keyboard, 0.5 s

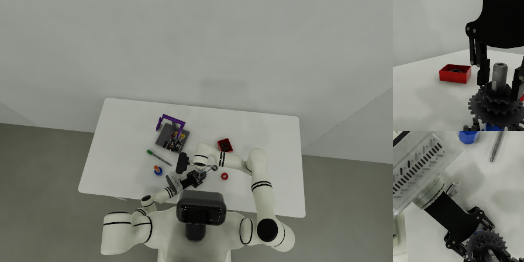R 27 1185 250, 0 100 0, 19 0 98, 37. L 26 1258 249, 79 35 51, 55 0 -84, 43. Camera 1282, 1 92 38, 100 -1 0

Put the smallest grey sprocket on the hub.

R> d22 r47 w3 e7
